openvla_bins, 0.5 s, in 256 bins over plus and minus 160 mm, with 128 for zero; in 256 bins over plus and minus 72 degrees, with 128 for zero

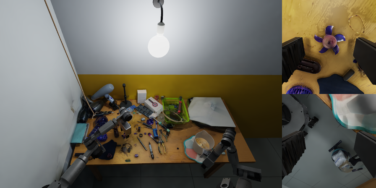R 446 463 988, -3 70 71, 76 -45 47, 72. L -132 321 1203, -2 71 71, 57 59 -57, 72. Camera 1133, 2 -70 -71

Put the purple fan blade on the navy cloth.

128 128 128 128 128 128 255 128 135 131 128 128 128 255
